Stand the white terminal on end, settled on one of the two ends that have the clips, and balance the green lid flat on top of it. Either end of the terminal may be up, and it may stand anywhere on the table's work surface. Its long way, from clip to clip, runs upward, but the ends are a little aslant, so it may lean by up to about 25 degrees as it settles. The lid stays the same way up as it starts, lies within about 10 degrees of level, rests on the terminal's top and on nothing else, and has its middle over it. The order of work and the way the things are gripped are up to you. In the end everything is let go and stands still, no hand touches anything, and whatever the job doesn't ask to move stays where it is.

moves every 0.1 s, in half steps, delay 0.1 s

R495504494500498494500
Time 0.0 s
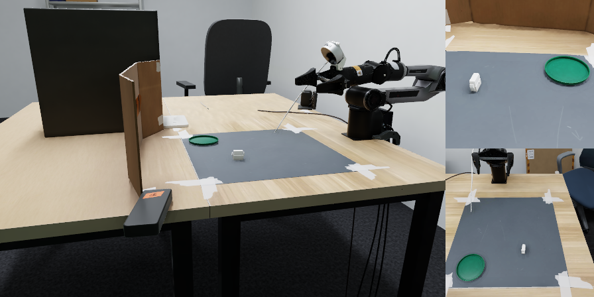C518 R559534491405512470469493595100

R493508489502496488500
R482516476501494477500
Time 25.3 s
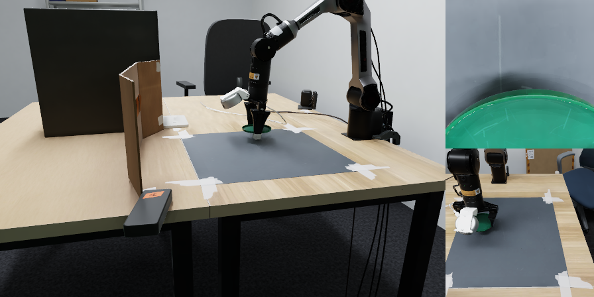C518 R524566496493600500490499600086

R502504501500500500515
R502504499500500500509
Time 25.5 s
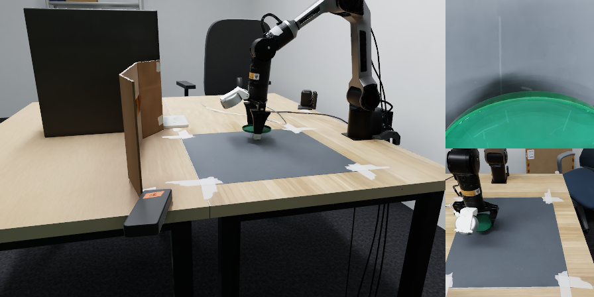C518 R523566496492600500490499600099

R504502499
R504502499
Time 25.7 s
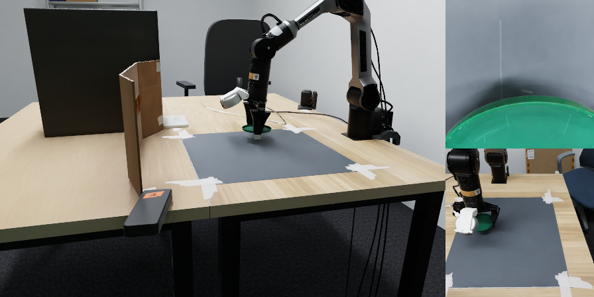C518 R523567496492600500490499600099

R504502499
R504492499
R502484501
R502454501
R500424500
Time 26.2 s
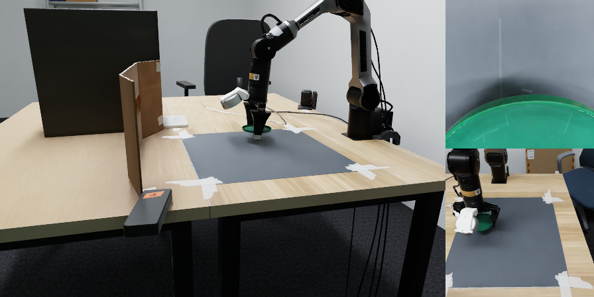C518 R523566496492600500490499600099

R500416500
R502424501
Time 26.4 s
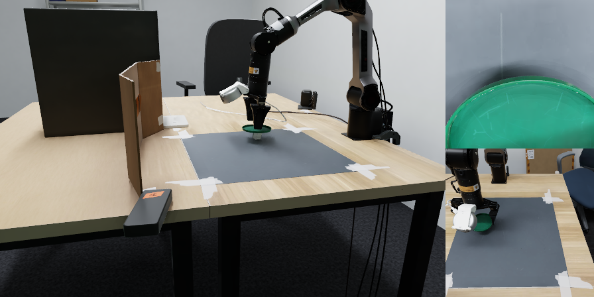C518 R523559496492600500491499600099

R504452499
R502472499
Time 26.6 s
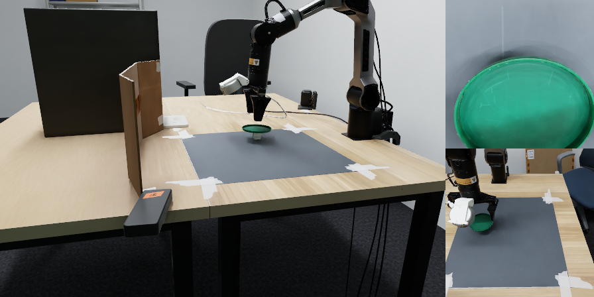C518 R523555496493600500491499600099

R502484499
R501486498
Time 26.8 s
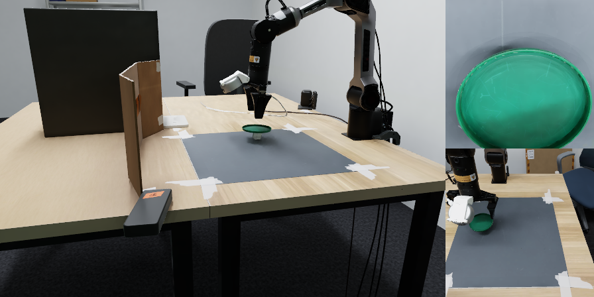C518 R524555496493600500491499600099

R499486498
R498486499
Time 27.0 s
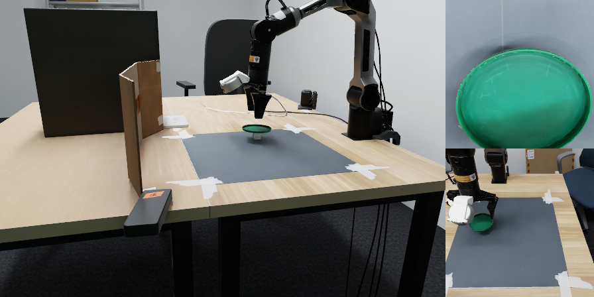C518 R523555496493600500491499600099

R498488499
R501492498
